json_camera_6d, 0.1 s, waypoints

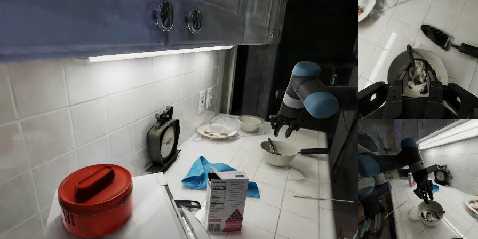R 416 53 932, 3 74 67, 99 7 -11, 34. Camera 500, 2 -94 -34
{"arm": {"position": [0.416, 0.053, 0.932], "rotation": [0.127, -0.668, 0.734, 0.992, 0.066, -0.112], "gripper": 0.034}}

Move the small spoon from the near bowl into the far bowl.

{"arm": {"position": [0.414, 0.063, 0.944], "rotation": [0.042, -0.666, 0.745, 0.999, 0.031, -0.029], "gripper": 0.024}}
